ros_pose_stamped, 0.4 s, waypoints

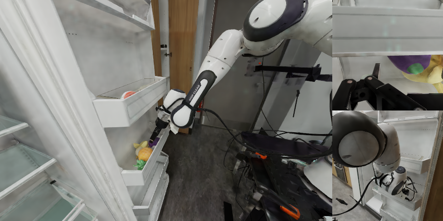R 698 -72 61, 41 17 -90, -14 98 12, 88. Camera 412 369 521, 35 -82 -45, -92 -38 -3
pose: {position: {x: 0.6978, y: -0.0723, z: 0.0614}, orientation: {x: -0.054, y: 0.972, z: 0.075, w: 0.215}}
gripper: {position: 0.0878}

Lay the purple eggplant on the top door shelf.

pose: {position: {x: 0.6904, y: -0.0709, z: 0.0378}, orientation: {x: -0.050, y: 0.978, z: 0.093, w: 0.181}}
